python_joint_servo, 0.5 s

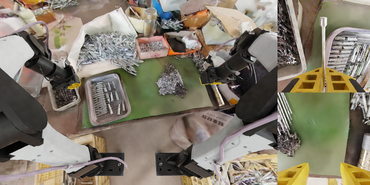R joints -28 112 89 -67 -8 -32, 338 -322 81, 7 13 -99, 8 -99 -12, 41. L joints 28 107 83 -68 16 1, 320 289 89, 10 -25 -96, 44 -86 26, 2. Camera 56 7 550, 44 0 -90, 0 -100 0
right.servo_j([-0.491, 1.960, 1.553, -1.164, -0.139, -0.556])
right.gripper.move(0.041)
left.servo_j([0.485, 1.871, 1.449, -1.183, 0.276, 0.016])
left.gripper.move(0.002)

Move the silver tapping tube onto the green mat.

right.servo_j([-0.652, 1.964, 1.444, -0.979, 0.006, -0.718])
left.servo_j([0.562, 1.971, 1.394, -1.012, 0.000, 0.044])
left.gripper.move(0.000)
